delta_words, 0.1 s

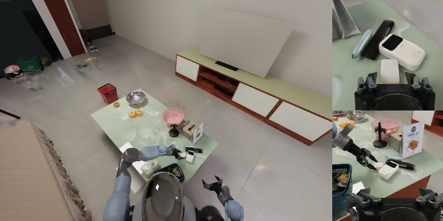R 331 1123 367, -20 59 78, 97 -1 26, 103. L 171 1314 640, 69 71 18, 25 0 -97, 64. Camera 1340, 0 72 69, 100 -1 0

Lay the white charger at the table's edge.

L right 10 down 10 away 5 tipaway 0 close 41
